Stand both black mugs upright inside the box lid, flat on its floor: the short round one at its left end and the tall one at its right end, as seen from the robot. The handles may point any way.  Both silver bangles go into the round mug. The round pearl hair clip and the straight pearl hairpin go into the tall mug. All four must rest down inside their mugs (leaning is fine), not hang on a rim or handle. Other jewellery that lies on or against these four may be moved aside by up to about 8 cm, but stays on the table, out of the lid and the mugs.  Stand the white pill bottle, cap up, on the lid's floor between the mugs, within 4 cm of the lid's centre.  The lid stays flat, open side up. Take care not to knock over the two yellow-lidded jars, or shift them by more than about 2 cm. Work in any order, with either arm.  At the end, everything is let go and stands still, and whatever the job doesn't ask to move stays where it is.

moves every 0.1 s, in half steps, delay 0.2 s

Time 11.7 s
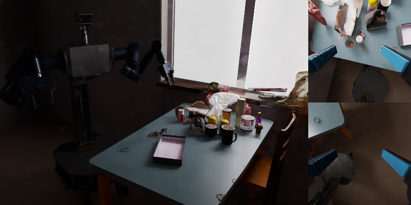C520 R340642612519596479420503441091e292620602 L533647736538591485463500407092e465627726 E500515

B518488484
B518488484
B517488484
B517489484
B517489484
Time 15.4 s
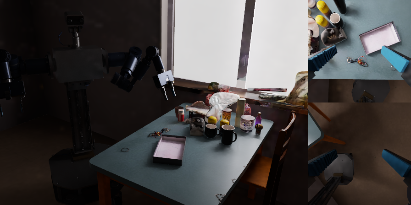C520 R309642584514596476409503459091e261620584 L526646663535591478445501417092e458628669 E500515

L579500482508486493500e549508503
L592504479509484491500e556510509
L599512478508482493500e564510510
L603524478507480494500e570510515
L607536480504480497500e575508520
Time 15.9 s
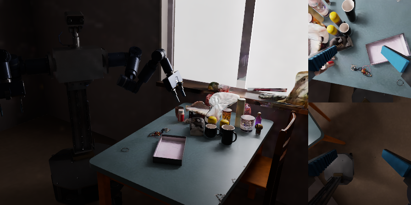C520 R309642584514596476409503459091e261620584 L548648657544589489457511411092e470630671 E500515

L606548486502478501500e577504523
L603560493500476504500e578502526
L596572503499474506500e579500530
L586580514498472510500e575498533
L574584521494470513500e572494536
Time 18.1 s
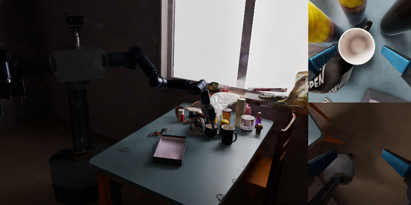C520 R309642584514596476409503459091e261620584 L595704668524597504518500402092e513630692 E500515

hold
hold
hold
L500500500500500500475
L500500500502500501475
L500498500500500500491
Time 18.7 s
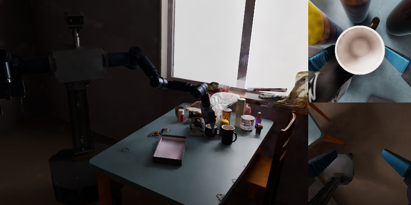C520 R309642584514596476409503459091e261620584 L596706668524597505518500402076e514630693 E500515

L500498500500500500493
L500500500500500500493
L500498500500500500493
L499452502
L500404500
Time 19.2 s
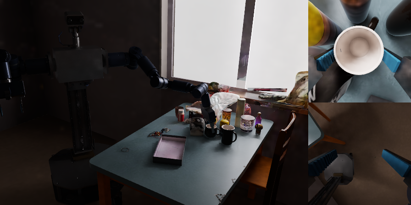C520 R309642584514596476409503459091e261620584 L596706668524597504518500402075e514629692 E500515

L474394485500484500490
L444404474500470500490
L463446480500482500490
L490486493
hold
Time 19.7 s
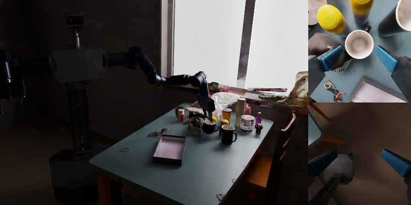C520 R309642584514596476409503459091e261620584 L589684665523597508531500405067e511626687 E500515

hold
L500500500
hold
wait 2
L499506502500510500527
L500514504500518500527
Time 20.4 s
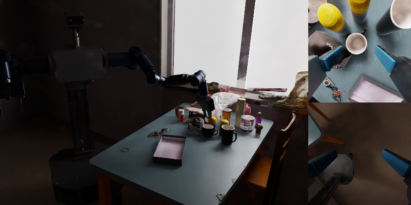C520 R309642584514596476409503460091e260620584 L589684664523597508531501405066e510626686 E500515

L497516505500516500511
L497514505500514500500
L498512504500514500500
L498512504500512500500
L498510504500512500500
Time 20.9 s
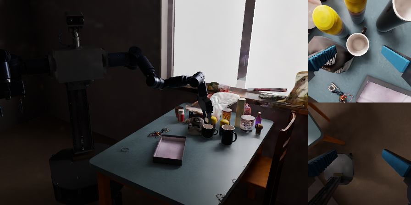C520 R309642584514596476409503460091e260620584 L589687666524597505516501401093e509630687 E500515

L498510504500512500500e500518513
L499508502500510500500e500516513
L498508504500508500500
L499506502500506500500
L499506502500506500500
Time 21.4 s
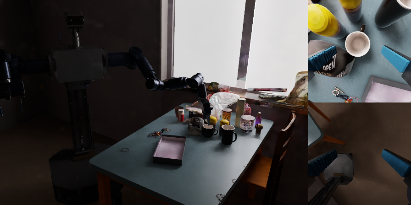C520 R309642584514596476409503460091e260620584 L588690666524597502506500400093e508634689 E500515

L499504502500506500500
L499504502500506500500
L499504502
L499504502500504500500
L499504502500506500500
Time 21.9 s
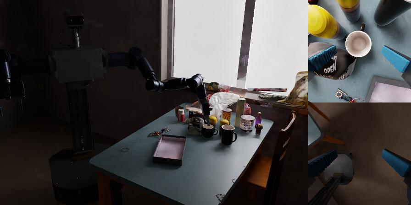C520 R309642584514596476409503460091e260620584 L588691667524597501501501400093e507635690 E500515

L499504502500506500500
L499504502500506500500
L499504502
L499504502500504500500
L500504500500506500500
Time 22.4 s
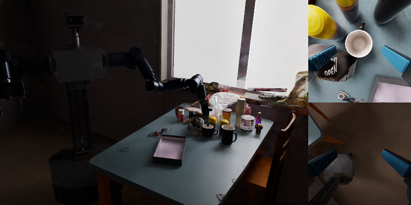C520 R309642584514596476409503460091e260620584 L588692667524597500497501400093e507637691 E500515

L499504502500506500500
L499504502500506500500
hold
hold
hold
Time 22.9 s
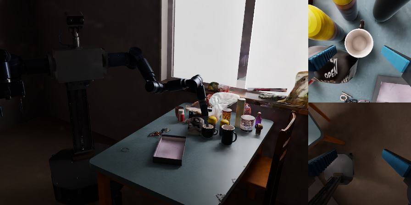C520 R309642584514596476409503460091e260620584 L587694667524597499492501400093e507638692 E500515

hold
L509524500e504502506
L521568503e509510518
L519578507e510512522
L509540504e506506511
L502508501
hold
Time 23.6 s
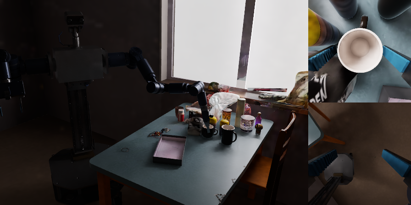C520 R309642584514596476409503460091e260620584 L591706668524597499491501400093e508639694 E500515

hold
hold
L500498500500500500475
L500498500500500500475
L500498500500500500490
L500498500500500500491
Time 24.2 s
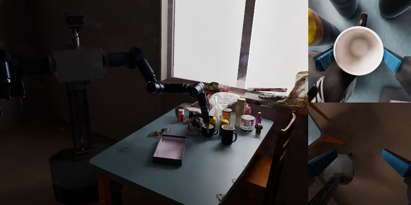C520 R309642584514596476409503460091e260620584 L591706668524597498491500400077e509638694 E500515

L500500500500500500491
L508452497
L514402493
L507384481
L494388471
L496434480
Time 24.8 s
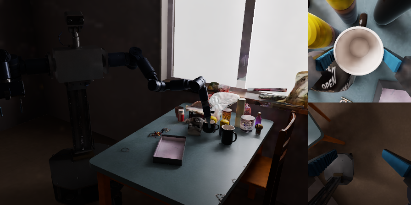C520 R309642584514596476409503460091e260620584 L592688666524597499492501400077e511633692 E500515

L501480494
hold
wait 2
L488502492e491504496
L456508471504496500490e467518480
L413516446507490499490e436534466
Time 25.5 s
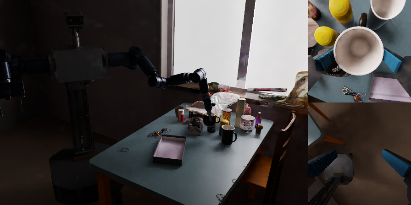C520 R309642584514596476409503460091e260620584 L591682663524597498491500400077e509630688 E500515

L371520426508488497490e405546458
L341520421506486496490e383548458
L322514423501482498490e371544464
L317508434496482500490e370534472
L333500450492482503490e381524481
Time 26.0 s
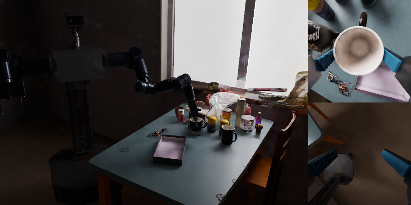C520 R309642584514596476409503459091e261620584 L557686647526596506507505400077e488638681 E500515

L367496468494484504490e407512492
L417496483496490503490e443506495
L468498494e476502500
L494500499
hold
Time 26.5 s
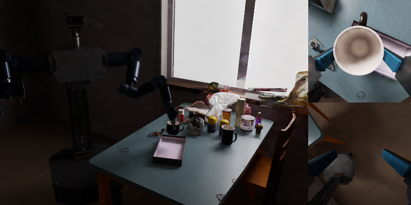C520 R309642584514596476408503460091e260620584 L528686638523597505518500402077e467643677 E500515

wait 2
L503536499e497514512
L501606498e489540533
L497622503e487546538
L496564505e493524521
L500512500
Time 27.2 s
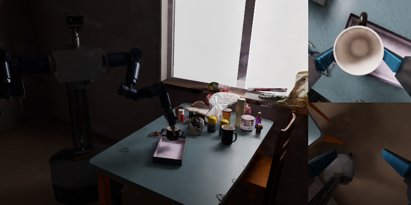C520 R309642584514596476408503460091e260620585 L527703638523597505518501402077e465647680 E500515

L500500500
hold
hold
L500498500500500500516
L500496500500500500516
L494456499500500500506
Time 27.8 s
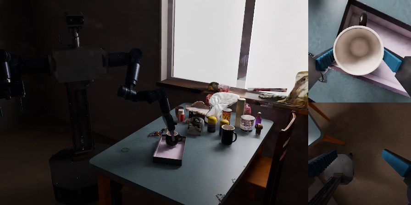C520 R309642584514596476408503460091e260620585 L527704638523597505518501402086e465649681 E500515

L484416497
L519402498498514490500e524490491
L558406503499528479500e546504506
L541450506500516487500
L510486502
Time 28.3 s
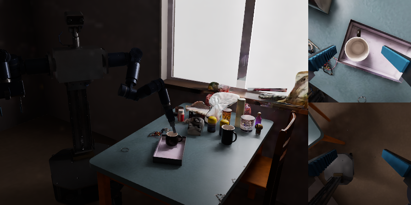C520 R309642584514596476408503460091e260620585 L532685638531595501508499400093e467647679 E500515

hold
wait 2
L512502497501504498500e508500502
L548506491501510494500e528500506
L593510486501518489500e556500513
L630510485500526485500e578498521
